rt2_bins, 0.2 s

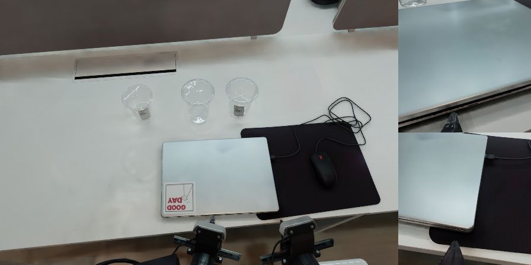R 163 -149 68, 87 11 -48, 13 -99 1, 0. L 197 22 14, 89 -32 -33, -34 -94 0, 0. Camera 59 59 790, 47 -3 -88, -9 -100 -2

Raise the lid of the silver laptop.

0 128 128 128 128 128 128 255 131 128 128 128 128 129 255
